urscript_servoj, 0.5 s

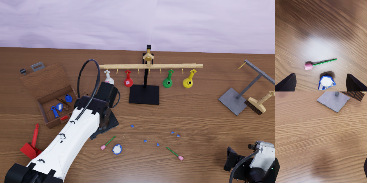R joints -18 24 28 -43 -5 -4, 203 -299 184, 76 -15 -63, -20 -98 0, 96. L joints -17 96 68 -57 -7 -48, 305 182 117, 13 9 -99, 53 -85 0, 62. Camera 66 59 849, 47 -1 -88, 1 -100 2
servoj([-0.3103, 0.4262, 0.4953, -0.7465, -0.0787, -0.0650]) # right
rq_move(1) # right
servoj([-0.3047, 1.6685, 1.1837, -0.9979, -0.1241, -0.8368]) # left
rq_move(91) # left

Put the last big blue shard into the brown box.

servoj([-0.4581, 1.6304, 1.1454, -1.1049, -0.0114, -1.0224]) # left
rq_move(89) # left
